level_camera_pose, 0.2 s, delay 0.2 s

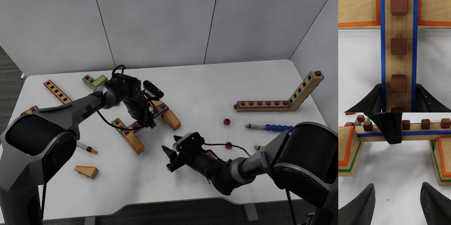R -2 641 292, -64 42 65, 73 6 68, 46. L -94 649 387, 12 99 11, 65 0 -76, 31. Camera 704, -1 84 54, 100 1 0
R500660323436542565573506568046 L476662347512599511565500424031

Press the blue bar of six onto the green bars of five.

R499660323436542565573506568046 L477665347512599511564501423000
